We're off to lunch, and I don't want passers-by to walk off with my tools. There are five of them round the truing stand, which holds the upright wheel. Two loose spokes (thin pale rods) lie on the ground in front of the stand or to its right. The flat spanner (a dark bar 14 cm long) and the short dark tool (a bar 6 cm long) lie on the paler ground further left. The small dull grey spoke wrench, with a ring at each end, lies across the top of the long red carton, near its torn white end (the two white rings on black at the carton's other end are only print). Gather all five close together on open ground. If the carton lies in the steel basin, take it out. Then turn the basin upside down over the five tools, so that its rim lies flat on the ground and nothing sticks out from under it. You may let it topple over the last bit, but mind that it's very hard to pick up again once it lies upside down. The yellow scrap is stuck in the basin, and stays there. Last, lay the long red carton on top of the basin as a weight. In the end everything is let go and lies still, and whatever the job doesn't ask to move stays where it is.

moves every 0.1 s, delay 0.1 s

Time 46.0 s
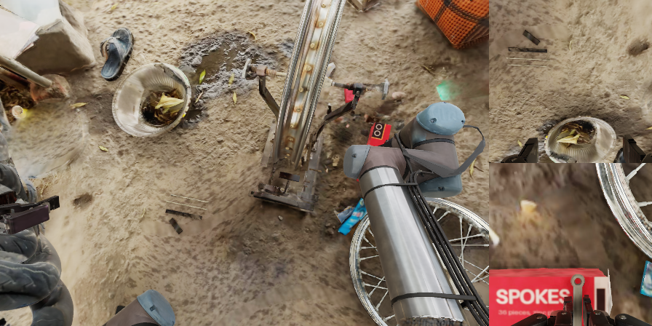C572 R596699304498600494464493407013 L391612270504588547401498513087

R501479500
R501485500
R501490500
R501494500
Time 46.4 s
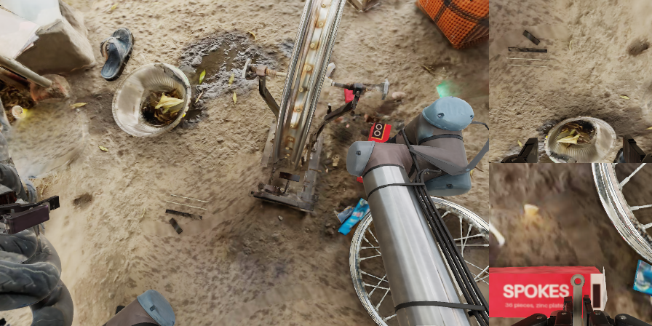C572 R596694304498600494464493407013 L391612270504588547401498513087

R501496500
R500497500
hold
hold
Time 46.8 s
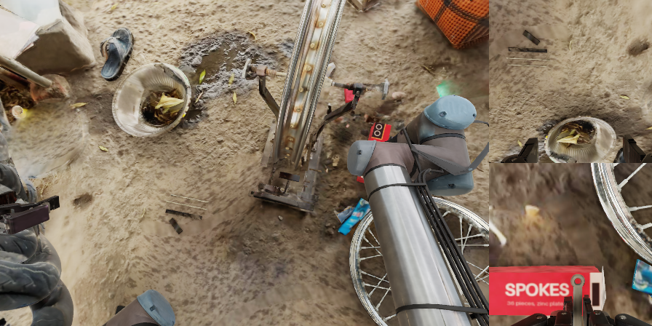C572 R596693304498600494464494407013 L391612270504588547401498513087

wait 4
R496500497
R482496487
R463490471
R441485452
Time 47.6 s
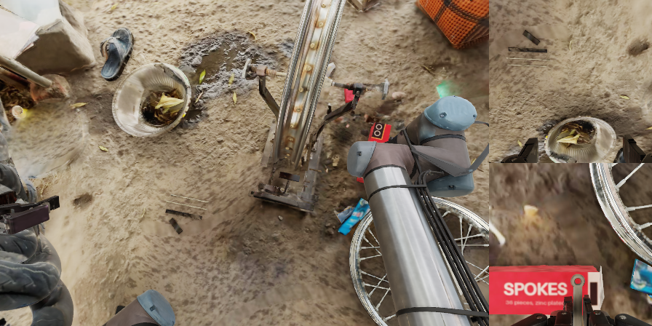C572 R595693303498600494464494407013 L391612270504588547401498513087

R424484430501499500490
R413486409
R431490424
R431496411501498499490
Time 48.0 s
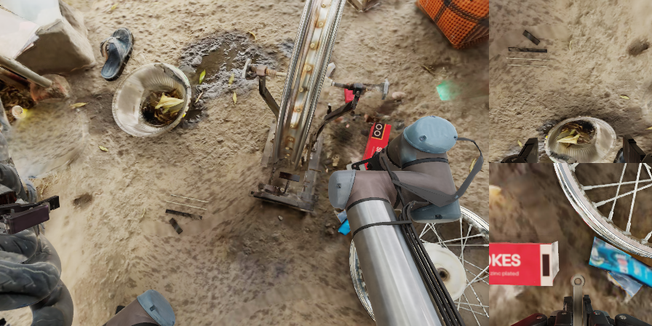C572 R579689289499600494465494407013 L391612270504588547401498513087

R436503401
R438511389
R454511410
R461518409
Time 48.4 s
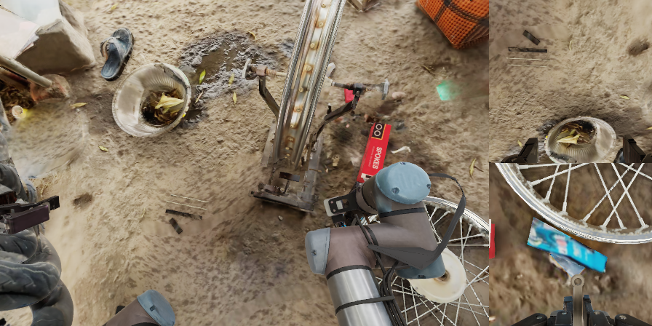C572 R563688266499600495466495406013 L391612270504588547401498513087

R470521415500499500490
R476523422
R482520436
R489515457
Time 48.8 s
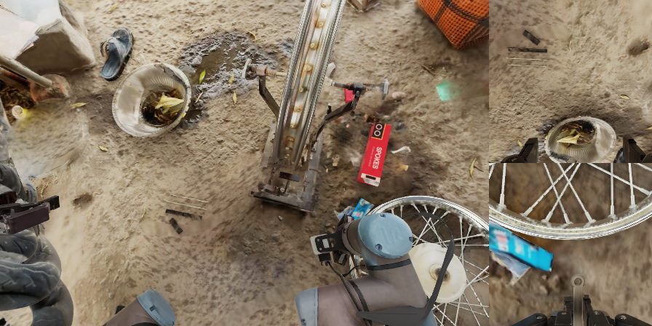C572 R555693245500600495467495406013 L391612270504588547401498513087

R493510474
R496505487
R498503494
R499501497
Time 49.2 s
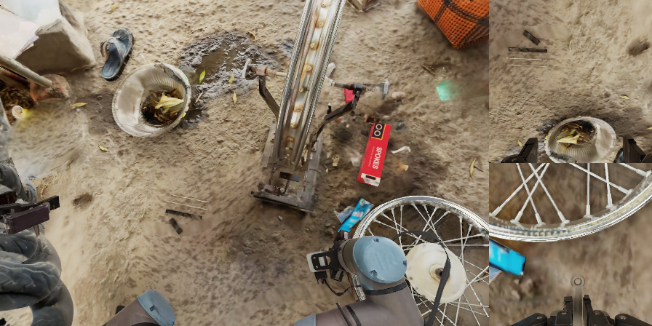C572 R553696237499600495467495406013 L391612270504588547401498513087

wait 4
R493500505500499499490
R476499519
R448497539501497499490
R412497559502496499490
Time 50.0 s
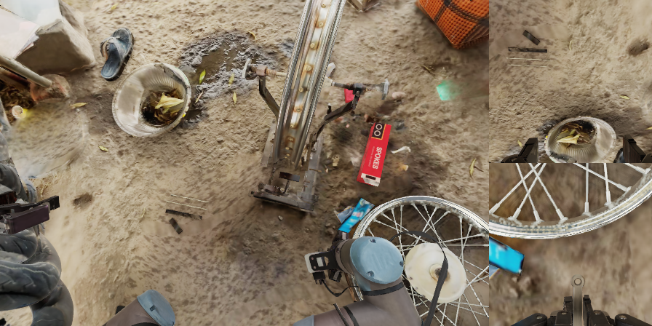C572 R550696238500600495467495406013 L391612270504588547401498513087

R372500571502495499490
R389501558502496500490
R360507555502495500490
R393507537502496500490
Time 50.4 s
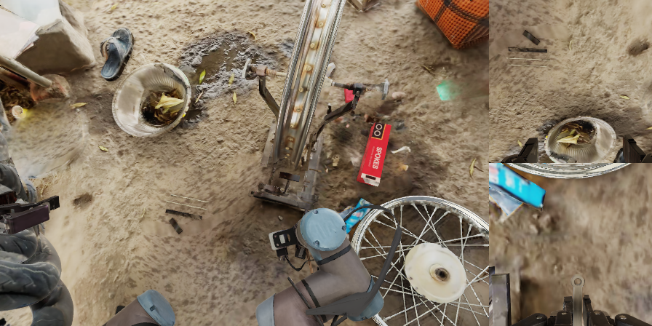C572 R527695253501600497471497404013 L391612270504588547401498513087

R363513533502495500490
R394511521501497500490
R363518514502496500490
R394515508501497500490
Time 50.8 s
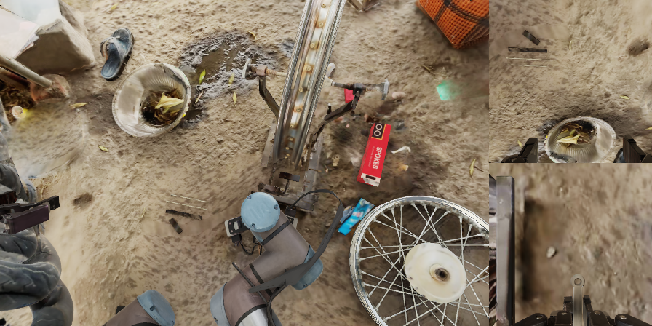C572 R498698261501600498474498403013 L391612270504588547401498513087

R370522498502496500490
R401518496501497500490
R387523487501497501490
R388525480501497501490
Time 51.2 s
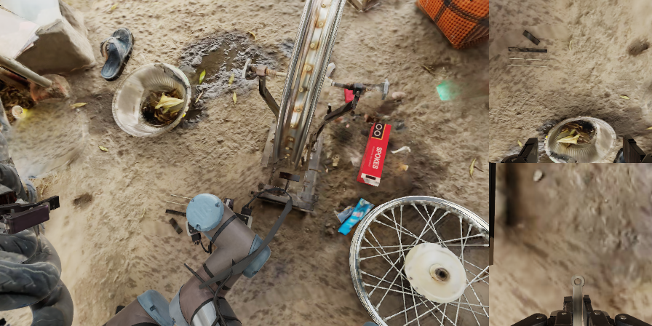C572 R470702262501600499477499403013 L391612270504588547401498513087

R402523479
R428517483
R455511488
R476506494
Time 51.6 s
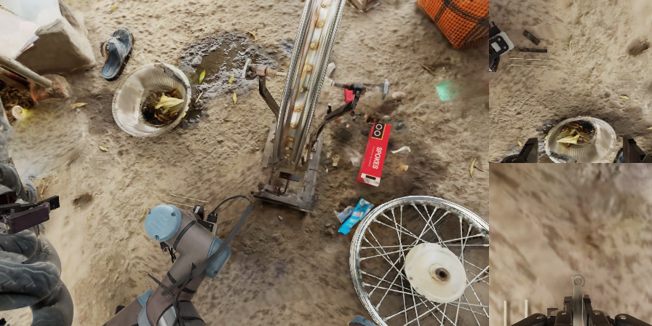C572 R447707257500600500479500402013 L391612270504588547401498513087

R488503497
R494501499
R497501500
hold
